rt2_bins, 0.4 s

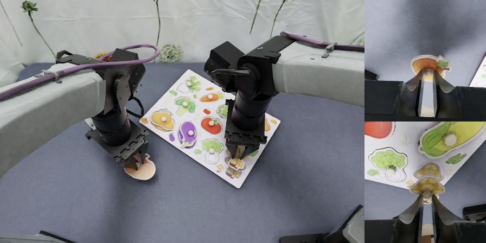R 208 -86 62, 1 -7 -100, -25 -97 7, 12. L 199 140 59, 0 0 -100, 70 -71 0, 13. Camera -8 72 584, 50 -7 -86, -7 -100 4

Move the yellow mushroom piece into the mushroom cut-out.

0 127 129 120 127 126 117 255 128 128 128 128 128 128 255
